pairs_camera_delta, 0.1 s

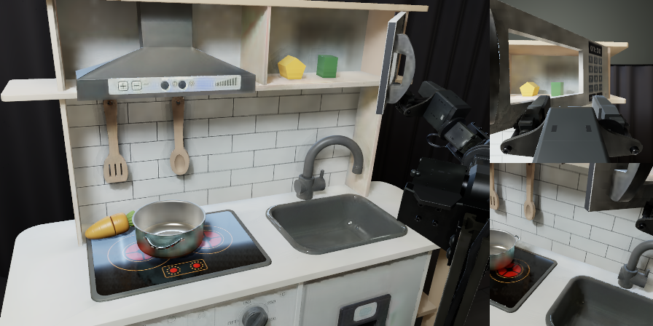R 260 -111 634, -31 -68 67, 94 -10 33, 50. Camera 396, 4 -93 -37

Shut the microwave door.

position x=-70 y=-17 z=+23 rotation rx=-7.8 ry=-0.7 rz=-3.5 grip=+1
